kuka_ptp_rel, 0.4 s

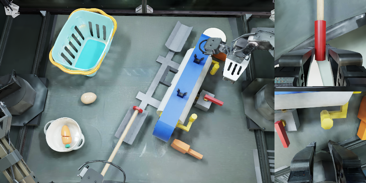R joints -23 -25 51 -2 65 5, 83 -297 100, -1 -2 -100, 88 -47 0, 23. L joints -53 32 -7 18 78 -124, -317 158 63, 32 -14 -94, -44 -90 -1, 20. Camera -280 9 855, 36 2 -93, 2 -100 -1

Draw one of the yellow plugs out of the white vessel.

R: PTP_REL {A1 7.97, A2 8.49, A3 -6.37, A4 0.03, A5 -1.93, A6 8.03}
R: GRIP(23.6)
L: GRIP(0.0)
